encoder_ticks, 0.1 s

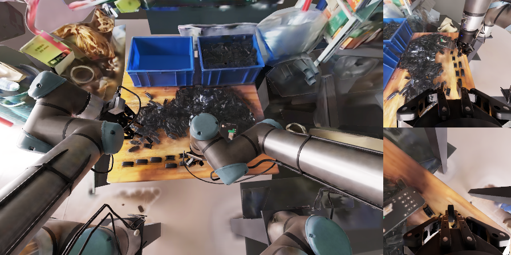R joints 120 -85 131 -136 -90 -8, 284 8 51, 0 0 -100, -62 78 0, 18. L joints 80 -101 132 -128 -121 -101, 370 236 172, -1 -53 -85, -100 1 0, 38. Camera 72 62 768, 46 -4 -89, -5 -100 2
3415,1076,3541,506,1022,1956,18,2959,901,3555,595,666,898,38

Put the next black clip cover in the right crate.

3405,1065,3525,534,1022,1947,0,2959,901,3555,595,666,898,38
